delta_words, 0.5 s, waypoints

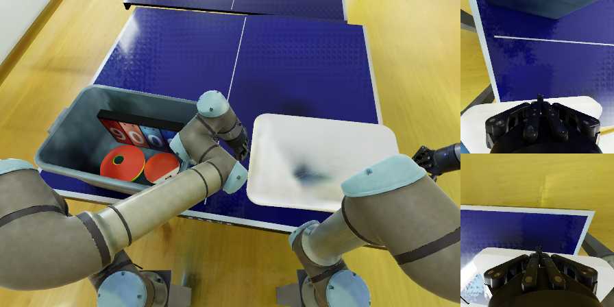R 601 780 379, -34 92 17, -14 13 -98, 1. L 54 783 454, 35 93 8, 13 -13 98, 0. Camera 979, -1 87 50, 100 1 0

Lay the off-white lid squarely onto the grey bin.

R left 26 up 24 away 4 tipaway 0 close 1 L left 20 up 28 away 5 tipright 1
